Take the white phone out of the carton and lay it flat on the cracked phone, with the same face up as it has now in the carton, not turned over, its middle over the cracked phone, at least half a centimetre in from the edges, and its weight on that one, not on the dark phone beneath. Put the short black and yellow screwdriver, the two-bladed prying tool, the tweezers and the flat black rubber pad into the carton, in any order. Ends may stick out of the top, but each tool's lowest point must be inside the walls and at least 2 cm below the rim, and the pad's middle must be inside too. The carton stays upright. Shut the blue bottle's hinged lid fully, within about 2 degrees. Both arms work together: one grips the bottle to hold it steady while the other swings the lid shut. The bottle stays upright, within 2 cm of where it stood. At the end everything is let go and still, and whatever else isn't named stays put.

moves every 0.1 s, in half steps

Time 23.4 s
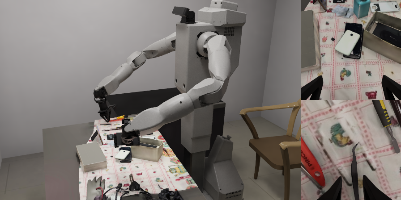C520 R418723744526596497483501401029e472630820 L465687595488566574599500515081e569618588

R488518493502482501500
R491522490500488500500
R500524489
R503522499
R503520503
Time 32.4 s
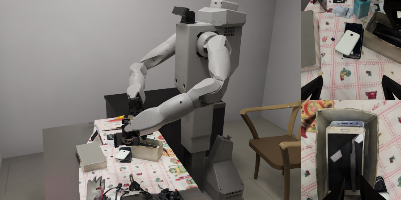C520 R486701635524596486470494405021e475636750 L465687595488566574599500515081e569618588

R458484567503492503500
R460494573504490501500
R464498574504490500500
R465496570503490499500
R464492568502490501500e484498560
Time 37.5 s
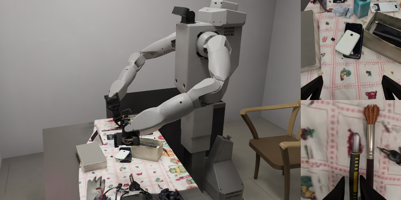C520 R442729731525597508528501404021e471631816 L465687595488566574599500515081e569618588

R503508499500498500480
R500504500500500500480
R503504497500502500489
R503504497500502500489
R503504497500500500489
R503476497
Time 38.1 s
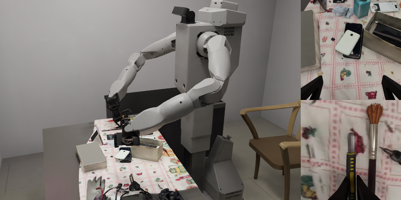C520 R442729731525597509529501404012e471631816 L465687595488566574599500515081e569618588

R503450497
R501436498
R487430500
R485454501
R488482504
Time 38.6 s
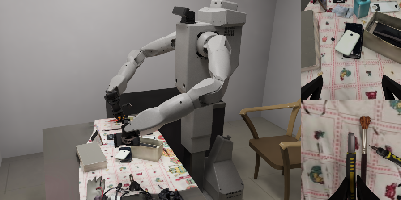C520 R442718730525597508529501404012e469627819 L465687595488566574599500515081e569618588

R497496503
hold
hold
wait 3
R509482482501506498490
R520464463500512494490
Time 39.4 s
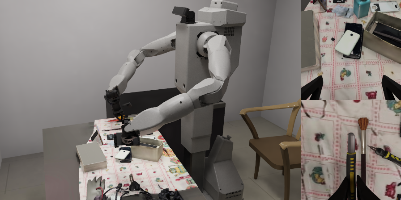C520 R444717730527596509526502403012e469626818 L465687595488566574599500515081e569618588

R531444435499516491490
R532428414498518493490
R532422407498518493490
R534428415498516493490
R530446430500514496490
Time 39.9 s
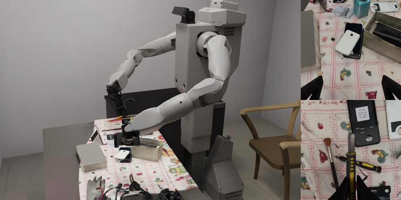C520 R453701712535594505509502400012e465625811 L465687595488566574599500515081e569618588

R529456438501512496490
R531464439501512498490
R531466435501512498490
R534470432502512501490e482484451
R534474432504512501490e481480448
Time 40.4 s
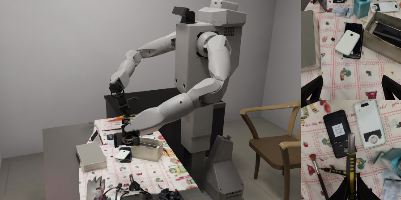C520 R461694698537593503496505400012e463624801 L465687595488566574599500515081e569618588

R531474428503510503490
R534476427500510504490
R537486429500512504490
R535492430503512503490
R534496427500510504490
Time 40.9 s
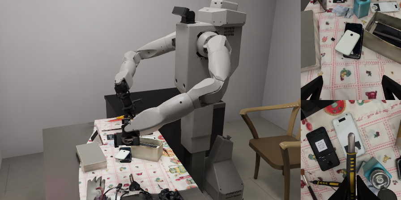C520 R470691682535594502485508401012e462624788 L465687595488566574599500515081e569618588

R534498425500510504490
R534500427499510504490
R534504427499510504490
R533508429499510504490
R534510427499510504490
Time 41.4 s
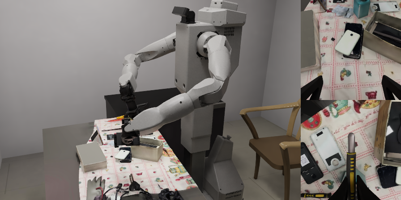C520 R477692665531595499475508404012e463627774 L465687595488566574599500515081e569618588

R532512426496508505490
R532512426496508505490
R533514429497510503490
R533514429497510503490
R533514429497508503490
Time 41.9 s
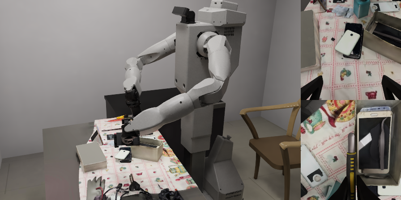C520 R484695649527596494466504406012e468630760 L465687595488566574599500515081e569618588

R533514429496508505490
R534522432496508505490
R532528442499508504490
R522522463e530524466
R513526481e523526483
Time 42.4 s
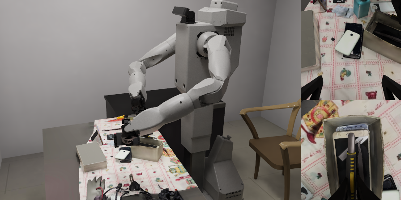C520 R491700636523597491460501408012e474634748 L465687595488566574599500515081e569618588

R510534491
R501536496
R503530497
R504516495
R505512493
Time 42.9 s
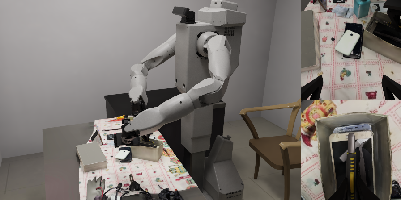C520 R491707636524597492459502409012e477638748 L465687595488566574599500515081e569618588

R503512493
R501516496
R503516497
R503516497
R501510496e511514500
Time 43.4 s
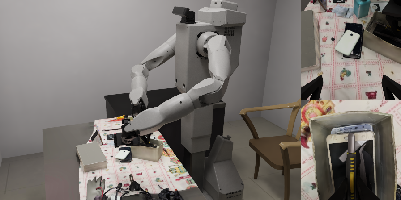C520 R491710636523597492460502409012e479639747 L465687595488566574599500515081e569618588

R501506496498500499514e508512501
R506502496499500497508
R501500496498500499506
R497498497
hold
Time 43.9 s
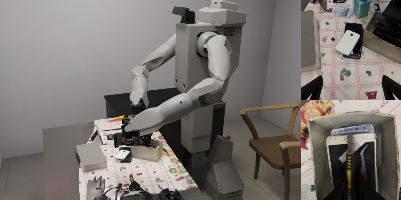C520 R492711636524597491460502409020e480640747 L465687595488566574599500515081e569618588

hold
hold
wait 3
R498476499
R496450500
R489438513501506498500
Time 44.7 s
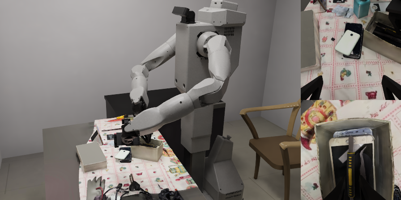C520 R492706635525596491459501409020e478639749 L465687595488566574599500515081e569618588

R477440528499514497500
R472470552498522493500
R470496568499526491500
R476514576500528489500
R482520577500528489500
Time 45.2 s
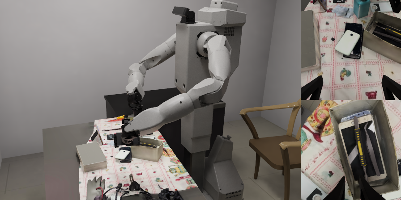C520 R486699647528595483442502418020e474640764 L465687595488566574599500515081e569618588

R485516574498528489500
R482510570498528489500
R482508572498526489500
R481512574500526489500
R481514574500528489500e530534586
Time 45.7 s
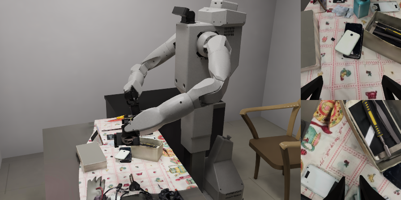C520 R481699663531591473425506434020e477647785 L465687595488566574599500515081e569618588

R482514572499528491500e535534584
R484518571499530491500
R483522573503528493500
R480522570505528493500
R476516566504530495500
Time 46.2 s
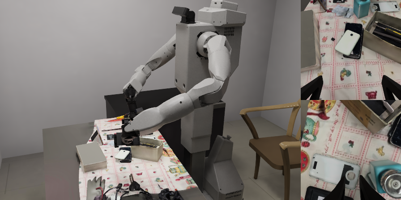C520 R475702678528589465411510456020e484653803 L465687595488566574599500515081e569618588

R472516562503532499500
R474522565506530500500
R478528560509528499500
R474524552508526501500
R480518537506522500505
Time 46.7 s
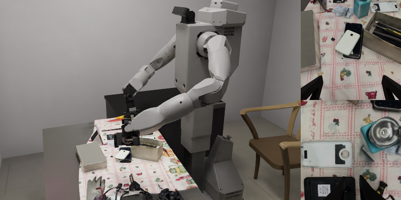C520 R468707691518591462403511479021e489654814 L465687595488566574599500515081e569618588

R484512532508518501505
R466504534511520506510e395370529
R444498541512526509508e404374528
R433504554513534511500e415376528
R426516566517538511500e427386528
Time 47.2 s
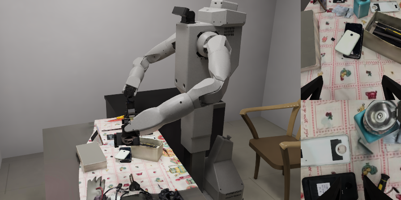C520 R466709694513593464401510490031e478639818 L465687595488566574599500515081e569618588

R425522575519542511500e443402526
R421522573519544511500e457420523
R437510553514530509500e471442515
R453508536510520508500e488472510
R466512523506516507500
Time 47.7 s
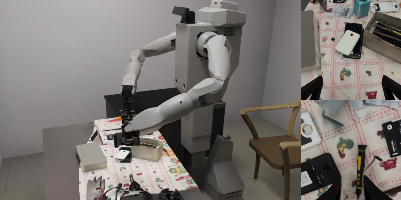C520 R454713706498596473401502515031e471627822 L465687595488566574599500515081e569618588

R480520520505514504500
R497524520504508500500
R501526513e494492498
R499522508e491488495
R492514504
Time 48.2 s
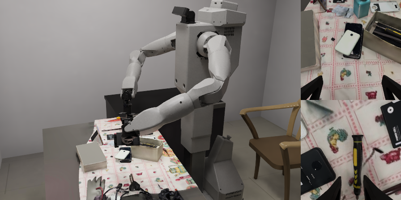C520 R454720710497597476402502520031e471628822 L465687595488566574599500515081e569618588

R487504495
R494508498
R498514499500502500500
R500512500
R502508501
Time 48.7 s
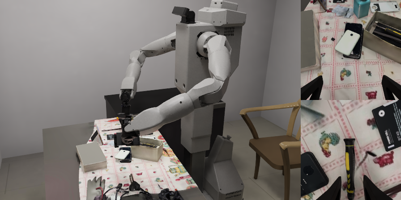C520 R451721710495597475402501521031e471628821 L465687595488566574599500515081e569618588

R504504500
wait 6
R501514496500498500500
R503530493500496500500
R502532494
R505528498
